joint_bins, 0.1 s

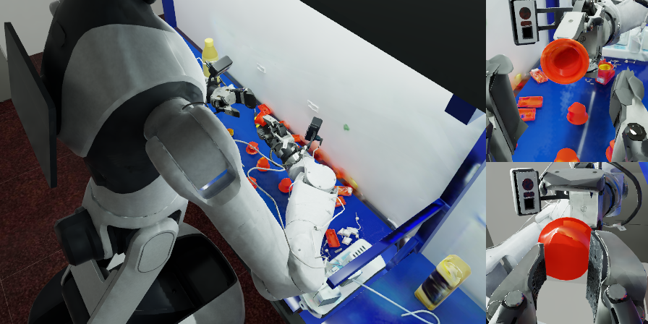R joints -63 -48 38 -89 50 -21 52, 336 -10 196, 8 99 14, -3 14 -99, 28. L joints 67 -37 -30 -98 62 -26 42, 316 61 209, 26 -95 16, -97 -26 1, 61. Camera -170 -635 941, 37 54 -75, 82 -57 0

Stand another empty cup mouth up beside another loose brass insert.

129 128 128 129 127 128 129 30 128 128 128 127 128 129 128 126
